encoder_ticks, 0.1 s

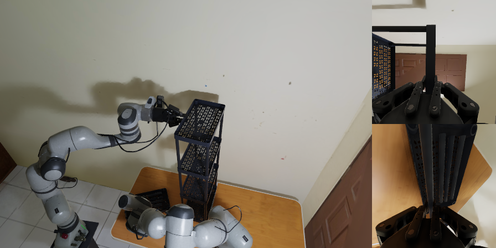R joints -43 -46 120 -123 15 137 -38, 210 17 77, 45 -23 -86, 86 35 36, 16. L joints -43 2 -14 -86 -86 144 -5, 337 -201 771, -4 -100 0, 0 0 100, 28. Camera -585 -351 1545, 74 12 -66, 15 -99 -1
1561,1523,3414,647,2222,3604,1614,16,1555,2076,1893,1070,1070,3689,1995,28

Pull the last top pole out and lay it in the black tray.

1546,1521,3425,648,2227,3613,1602,0,1555,2076,1893,1070,1070,3689,1995,0
